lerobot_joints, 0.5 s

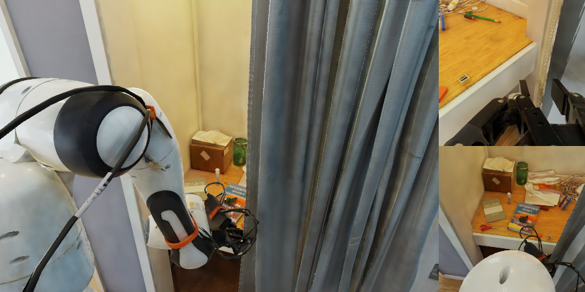R joints 6 0 1 -158 -129 132 -19, 490 -48 171, 75 -48 -45, -53 -85 0, 30. Camera -43 -311 793, 74 52 -43, 57 -82 -2
{"j1.pos": 6.1, "j2.pos": 0.4, "j3.pos": 1.1, "j4.pos": -157.6, "j5.pos": -128.6, "j6.pos": 132.1, "j7.pos": -19.4, "grip.pos": 35}

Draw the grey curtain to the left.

{"j1.pos": 6.3, "j2.pos": 0.2, "j3.pos": 1.2, "j4.pos": -157.7, "j5.pos": -128.3, "j6.pos": 132.1, "j7.pos": -19.7, "grip.pos": 0}
